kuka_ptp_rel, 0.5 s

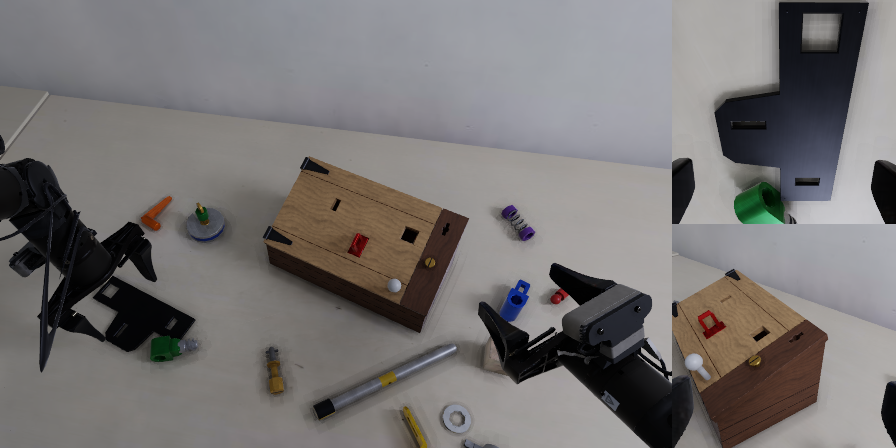R joints -17 92 -23 -66 -63 25, 336 -219 173, 75 62 -24, 64 -77 0, 100. L joints 10 105 -56 -16 54 -53, 287 298 54, -7 -25 -97, 96 -30 1, 99. Camera 9 -63 697, 59 12 -80, 20 -98 0

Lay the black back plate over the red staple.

L: PTP_REL {A1 -1.18, A2 2.68, A3 2.63, A4 -1.33, A5 -4.81, A6 0.25}
L: GRIP(99.6)
